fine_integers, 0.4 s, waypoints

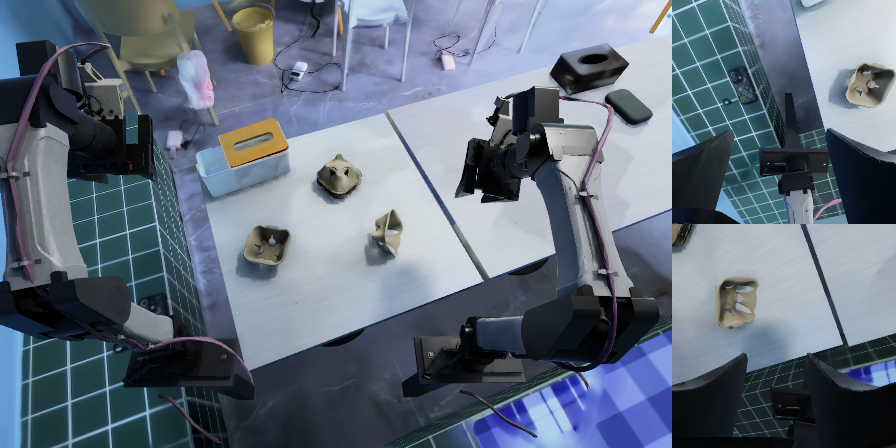R 273 -292 237, 44 14 -88, -9 -98 -20, 55. L 270 357 309, 44 1 -90, 4 -100 0, 87. Camera -142 -7 858, 49 -2 -87, -1 -100 1
27319,-29217,23711,-28829,1964,-6650,5488,27000,35727,30893,-30543,-561,-7030,8700

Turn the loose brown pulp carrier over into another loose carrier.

27142,-17285,11833,-25132,4776,-5500,3634,27000,35727,30894,-30543,-561,-7031,8700
